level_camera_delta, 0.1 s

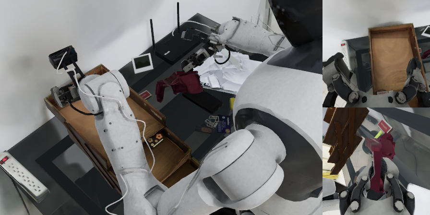R 97 1028 1032, -77 44 -47, -12 61 78, 16. L -257 780 710, -50 60 62, 78 1 62, 120. Camera 1137, 0 78 63, 100 0 0

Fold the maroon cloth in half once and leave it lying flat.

R498499508500500500496
